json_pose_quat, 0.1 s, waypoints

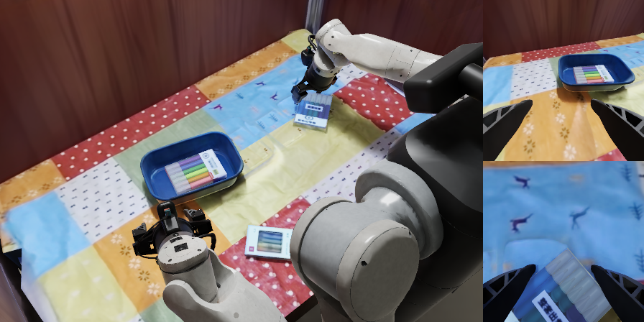R 542 -294 19, 32 -2 -95, -5 -100 0, 82. L 353 294 147, 78 -24 -58, -29 -96 0, 82. Camera -119 460 933, 50 -38 -78, -60 -80 0
{"right": {"position": [0.542, -0.294, 0.019], "rotation": [0.005, 0.987, -0.025, 0.160], "gripper": 0.082}, "left": {"position": [0.353, 0.294, 0.147], "rotation": [0.069, 0.879, -0.128, 0.454], "gripper": 0.082}}

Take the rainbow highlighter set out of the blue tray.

{"right": {"position": [0.488, -0.272, 0.018], "rotation": [0.020, 0.980, -0.163, 0.111]}, "left": {"rotation": [0.068, 0.879, -0.128, 0.454]}}
